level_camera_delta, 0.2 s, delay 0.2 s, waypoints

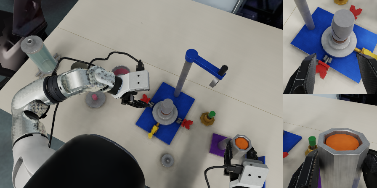R 260 562 95, 18 21 96, 98 -7 -17, 45. L 15 575 242, 74 67 -1, -1 0 -100, 49. Camera 697, 0 92 40, 100 0 0

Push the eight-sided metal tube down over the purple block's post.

R498502514513505502485 L519495491500501492507
